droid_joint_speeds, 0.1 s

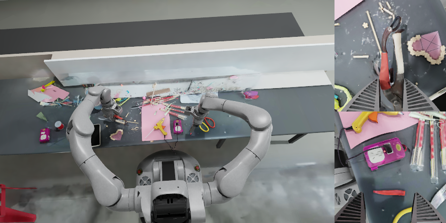R joints 44 -48 -129 -107 68 -52 29, 487 -192 79, 5 15 -99, 94 -35 0, 94. L joints -40 37 147 -62 -24 -20 -59, 595 355 80, 4 5 -100, -85 52 0, 42. Camera -81 0 1358, 47 -2 -88, -7 -100 -2

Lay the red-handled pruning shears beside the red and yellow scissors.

[0.24, 0.08, 0.10, 0.01, 0.10, -0.19, 0.18, 0.20, -0.27, -0.03, -0.01, -0.48, -0.14, 0.39, -0.06, 1.00]
